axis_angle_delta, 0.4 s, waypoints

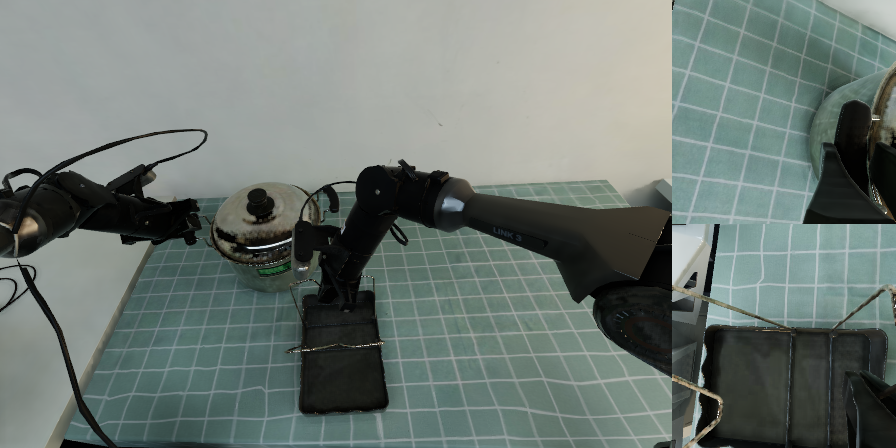R 261 67 123, -17 42 -89, 99 9 -14, 1. L 400 331 151, 53 -18 -83, 20 -92 34, 26. Camera 16 30 573, 67 3 -75, -1 -100 -5

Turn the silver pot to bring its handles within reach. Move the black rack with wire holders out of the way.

right position: 0.1 0.2 0.8; rotation: 0.91 -0.42 0.05 0.5; gripper: 0.0
left position: 0.0 0.0 0.0; gripper: 0.0
